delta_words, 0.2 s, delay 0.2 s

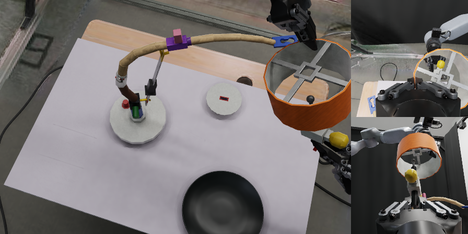R 249 606 214, -82 -34 47, 49 2 87, 15. L 212 475 320, 58 77 -26, -31 -9 -95, 3. Camera 983, 0 92 39, 100 0 0

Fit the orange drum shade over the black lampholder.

R right 0 tipaway 0 close 15 L right 8 down 29 near 23 tipaway 0 close 3
